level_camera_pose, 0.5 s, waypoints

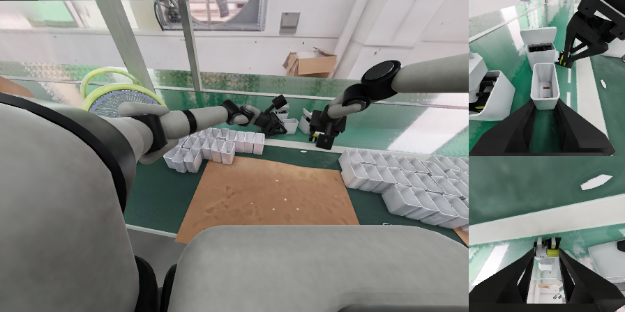R 320 349 455, 14 94 33, -92 0 38, 41. L 199 359 507, 89 45 6, 7 0 -100, 30. Base. Camera 375, 0 71 70, 100 0 0
R580587364514594533408500538041 L550590377589545506507500400030 B500500500

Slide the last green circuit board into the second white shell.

R580587363514593533408500538000 L550590377589545506507500400000
